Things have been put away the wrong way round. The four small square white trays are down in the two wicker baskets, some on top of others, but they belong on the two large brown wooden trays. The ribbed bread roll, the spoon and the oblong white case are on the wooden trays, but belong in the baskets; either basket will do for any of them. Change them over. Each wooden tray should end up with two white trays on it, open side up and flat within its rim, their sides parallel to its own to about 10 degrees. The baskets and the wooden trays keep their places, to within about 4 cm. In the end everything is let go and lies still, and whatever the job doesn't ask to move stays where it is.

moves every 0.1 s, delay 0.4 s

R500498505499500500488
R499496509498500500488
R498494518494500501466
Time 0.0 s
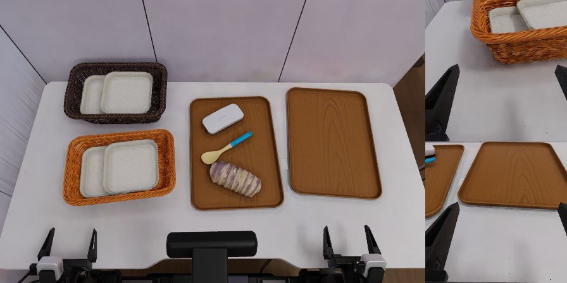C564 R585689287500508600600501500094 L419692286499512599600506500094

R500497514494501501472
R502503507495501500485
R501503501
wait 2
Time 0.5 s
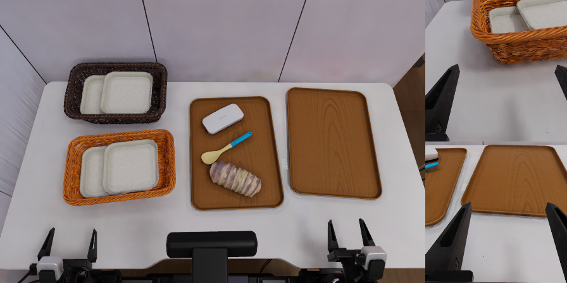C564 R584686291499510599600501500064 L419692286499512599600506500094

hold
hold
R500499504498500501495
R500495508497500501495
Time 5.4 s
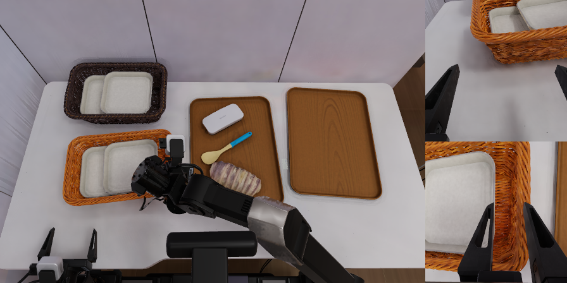C564 R472684328474566570596527511026 L419692286499512599600506500094

R495506499
R496504499
R497502499
R498499499
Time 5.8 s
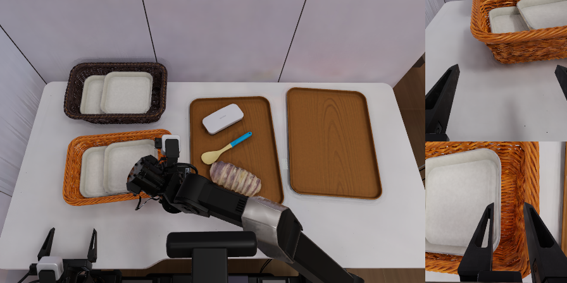C564 R470685328473567569596527511026 L419692286499512599600506500094

R498498498
R499499498
R499499498
hold
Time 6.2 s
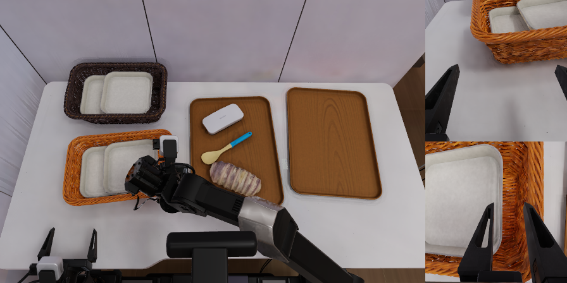C564 R469687328474568569596526511026 L419692286499512599600506500094

hold
hold
hold
hold
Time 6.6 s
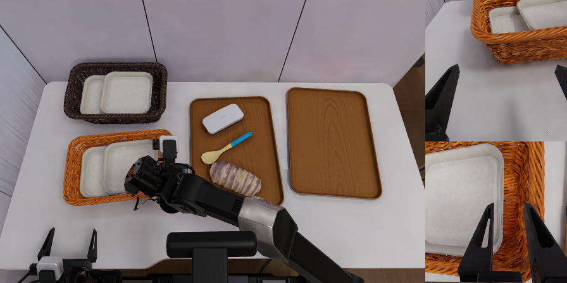C564 R469687328474568569596526511026 L419692286499512599600506500094

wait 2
R497507499498500500500
R494514498496499500500
R491521499496499499500
R491527500497500497500
R493524500498500497500
R494519500
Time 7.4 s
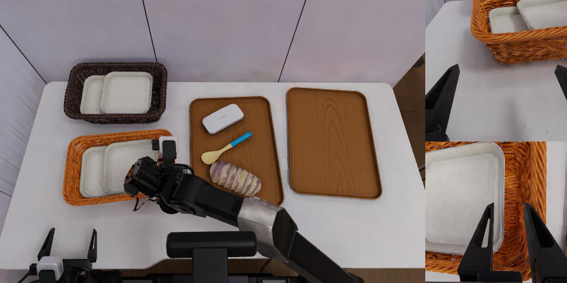C564 R468687327473569567596526512026 L419692286499512599600506500094

R497509500499500499474
R499504500500500499474
R499501500500500500488
hold
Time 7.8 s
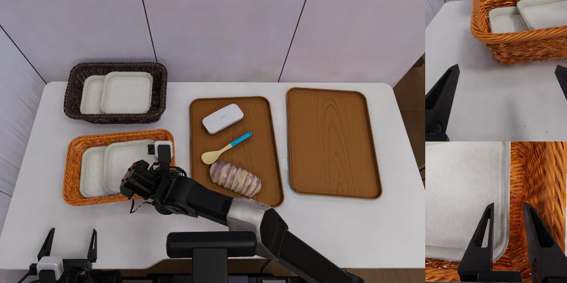C564 R466696327475572565596524511026 L419692286499512599600506500094

R500502500
R500502500
R501494500501500502498
R502485500502500504498
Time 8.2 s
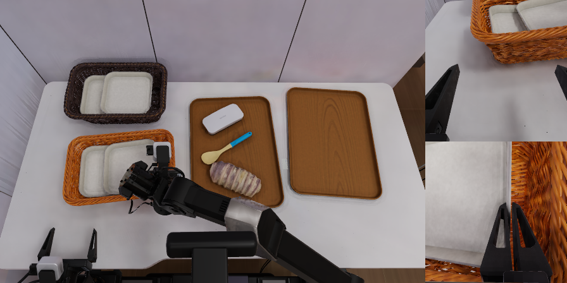C564 R465696327474572565596524512004 L419692286499512599600506500094

R504475501503500507498
R505467502504501509498
R517468506503501508498
R529473510501501506498
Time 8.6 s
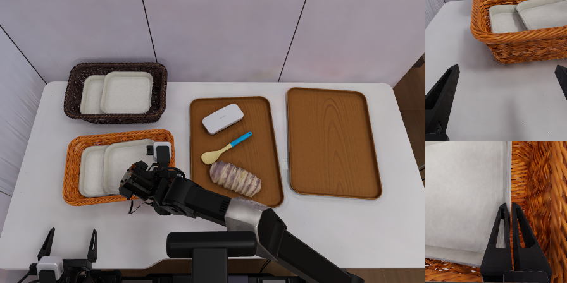C564 R465696327474571565596525512003 L419692286499512599600506500094

R530480511501502504498
R531482513501503503498 L501498503499500500489
R533484511501502503498 L502496506498501500489
R536485512500502503498 L501496508497501500494
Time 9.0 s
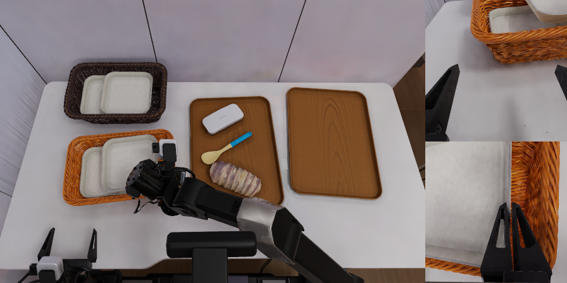C564 R468689327468568566594532513003 L419692286499512599600506500094

R539486514501503503498 L504493515494503500473
R538487513501503503498 L507489523492504500473
R538490512500502502498 L508491530488505500462
R538491512501502502498 L507492534486505500474
